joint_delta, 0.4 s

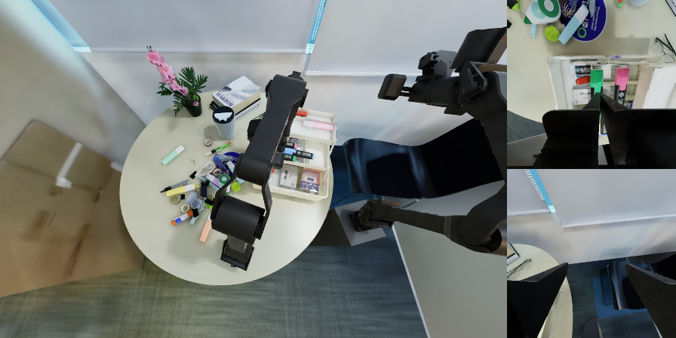R joints -22 70 74 -44 -1 1, 328 -360 285, 71 -27 -64, -38 -93 -2, 86. L joints -35 100 94 -79 -1 -98, 282 41 174, 9 -4 -100, 89 -44 10, 0. Camera 12 182 652, 41 -10 -91, -23 -97 1

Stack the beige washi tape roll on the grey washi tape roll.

L532497475523504477501
